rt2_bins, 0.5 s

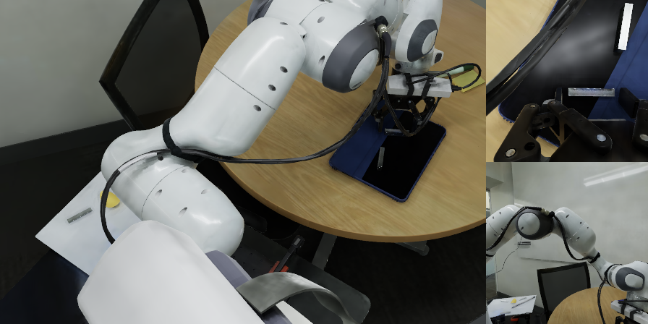R 626 -150 -6, -30 -17 -94, -50 87 0, 76. Camera -333 -362 1120, 48 34 -81, 57 -82 0

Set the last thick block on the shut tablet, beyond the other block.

0 123 130 171 128 128 128 38
